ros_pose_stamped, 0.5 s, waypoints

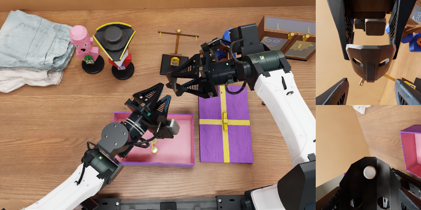R 317 -32 272, 1 91 -41, -32 -38 -86, 54. L 289 12 261, 77 -64 1, -32 -40 -86, 47. Camera 34 33 899, 33 -1 -94, -2 -100 0
right_pose: {position: {x: 0.3166, y: -0.0315, z: 0.2716}, orientation: {x: -0.828, y: 0.142, z: 0.084, w: 0.537}}
right_gripper: {position: 0.0535}
left_pose: {position: {x: 0.2890, y: 0.0118, z: 0.2609}, orientation: {x: -0.459, y: 0.535, z: -0.699, w: 0.122}}
left_gripper: {position: 0.0469}

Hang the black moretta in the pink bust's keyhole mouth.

right_pose: {position: {x: 0.3164, y: -0.0316, z: 0.2717}, orientation: {x: -0.828, y: 0.141, z: 0.084, w: 0.537}}
right_gripper: {position: 0.0130}
left_pose: {position: {x: 0.3001, y: 0.0044, z: 0.2607}, orientation: {x: -0.464, y: 0.528, z: -0.700, w: 0.125}}
left_gripper: {position: 0.0456}
